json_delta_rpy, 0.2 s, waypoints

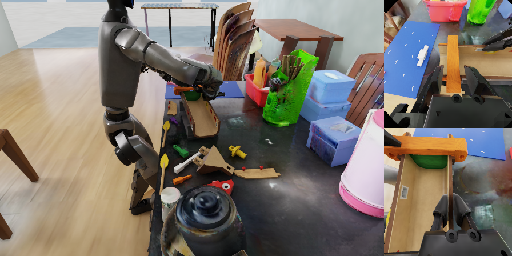R 280 -87 92, 15 67 -73, 98 -21 0, 8. L 221 24 129, 76 -18 -63, -21 -98 2, 40. Camera -124 -886 519, 33 78 -54, 92 -39 0

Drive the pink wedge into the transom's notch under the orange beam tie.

{"right": {"position": {"x": -2.7, "y": 1.1, "z": -1.9}, "rotation": {"roll": -0.4, "pitch": 0.9, "yaw": 0.7}, "grip": 0.00}, "left": {"position": {"x": 0.9, "y": 68.4, "z": 0.8}, "rotation": {"roll": 2.7, "pitch": 4.2, "yaw": -4.4}, "grip": 0.44}}
